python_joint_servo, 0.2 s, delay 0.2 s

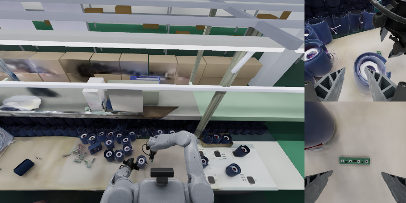R joints 8 -90 -51 -83 108 42 2, 367 18 68, -1 0 -100, 95 -31 -1, 82. L joints 142 -57 -97 -140 -23 35 -3, 288 176 155, 71 -29 -64, -38 -93 0, 34. Camera -113 69 1314, 69 -3 -72, -1 -100 3
right.servo_j([0.144, -1.579, -0.884, -1.443, 1.891, 0.737, 0.039])
right.gripper.move(0.082)
left.servo_j([2.482, -1.003, -1.689, -2.445, -0.410, 0.610, -0.045])
left.gripper.move(0.034)

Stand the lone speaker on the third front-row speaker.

left.servo_j([2.479, -1.007, -1.672, -2.443, -0.400, 0.607, -0.035])
